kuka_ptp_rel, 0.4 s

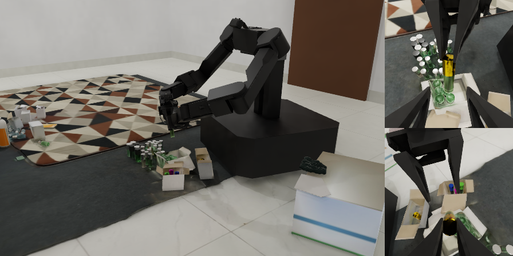R joints -34 24 46 -70 -43 48 29, 445 -25 264, 13 85 -52, 97 -23 -13, 18. L joints 54 -30 -80 67 41 -47 -5, 446 37 260, 1 -82 -58, -100 0 -1, 49. Camera 954 1681 879, -33 -88 -34, -94 35 0

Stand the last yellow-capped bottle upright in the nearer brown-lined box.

R: GRIP(10.9)
L: PTP_REL {A1 -0.32, A2 0.92, A3 -0.13, A4 -0.64, A5 -0.36, A6 0.44, A7 0.13}
L: GRIP(50.4)
